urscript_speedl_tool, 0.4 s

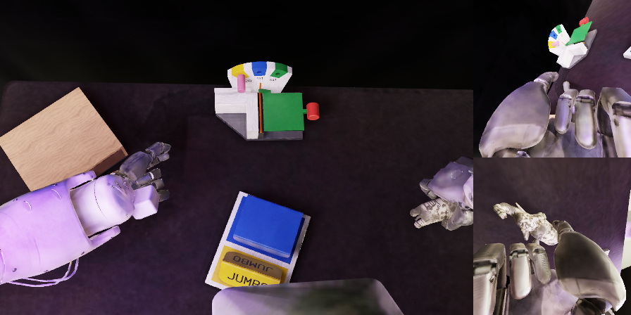R 406 959 226, 27 95 -16, 19 -21 -96, 46, tips -60 -66 200, -56 -121 199, -28 -77 100, -9 -79 93, 10 -87 83. L -135 901 322, 73 24 64, -18 97 -16, 22, tips -48 80 195, -47 110 195, -23 75 103, -3 77 97, 16 85 87. Camera 1050, 0 95 33, 100 0 0

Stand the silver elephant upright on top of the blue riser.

speedl(in_tool([-0.178, 0.005, -0.187, 0.00, 0.00, 0.00]), a=5) # right
rq_move(190) # right
set_thumb([0.000, 0.000, 0.000]) # right
set_index([0.000, 0.000, 0.000]) # right
set_middle([0.000, 0.000, 0.000]) # right
set_ring([0.000, 0.000, 0.000]) # right
set_little([0.000, 0.000, 0.000]) # right
speedl(in_tool([0.000, 0.000, 0.000, 0.00, 0.00, 0.00]), a=5) # left
rq_move(189) # left
set_thumb([0.000, 0.000, 0.000]) # left
set_index([0.000, 0.000, 0.000]) # left
set_middle([0.000, 0.000, 0.000]) # left
set_ring([0.000, 0.000, 0.000]) # left
set_little([0.000, 0.000, 0.000]) # left
